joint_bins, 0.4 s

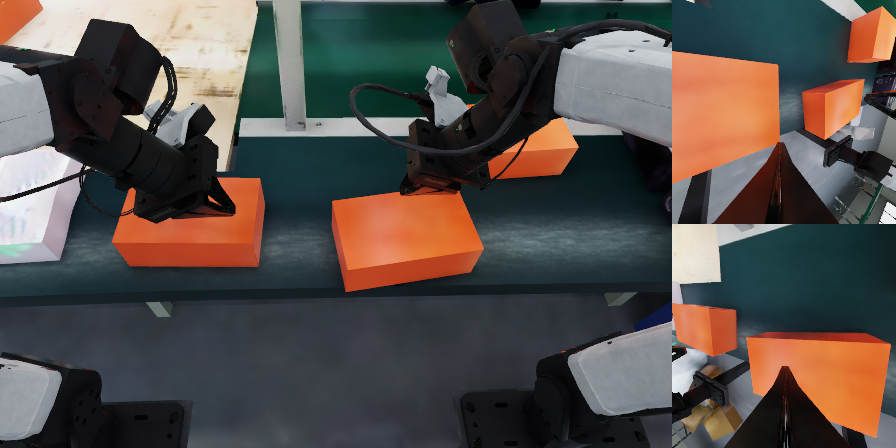R joints 17 80 55 -45 -21 18, 268 -113 113, 19 44 -88, 9 -90 -43, 0. L joints -14 75 50 -47 28 -21, 240 116 114, 14 -52 -84, -1 -85 53, 0. Camera -90 0 552, 57 -4 -82, -4 -100 2

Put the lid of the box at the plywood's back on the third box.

83 130 123 115 105 76 0 84 142 140 134 105 83 0
